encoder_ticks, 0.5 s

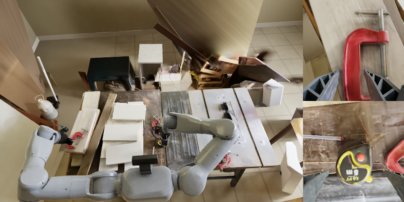R joints 27 -42 -40 -118 63 49 32, 332 -108 66, 1 17 -98, 100 -10 0, 82. L joints -98 -27 125 -91 -69 28 -47, 341 500 123, 30 -17 -94, -50 -87 0, 37. Camera -184 -30 1271, 57 -2 -82, -6 -100 -2
2357,1566,1595,708,2769,2603,2411,82,937,1745,3466,1008,1261,2364,1508,37

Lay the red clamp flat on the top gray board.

2334,1515,1546,728,2803,2548,2343,82,920,1708,3457,1016,1253,2372,1458,40
